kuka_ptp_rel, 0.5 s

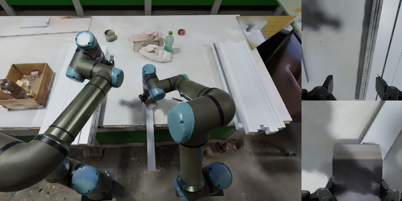R joints 108 -65 104 -129 -90 -11, 512 7 47, 0 0 -100, -50 87 0, 66. L joints 69 -94 104 -119 -83 -19, 560 261 312, 34 0 -94, 0 100 0, 70. Camera -103 35 1059, 52 -3 -86, -4 -100 2

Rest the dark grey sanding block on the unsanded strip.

R: PTP_REL {A1 -0.10, A2 0.09, A3 0.40, A4 -0.63, A5 0.00, A6 -0.08}
R: GRIP(87.6)
L: GRIP(69.9)
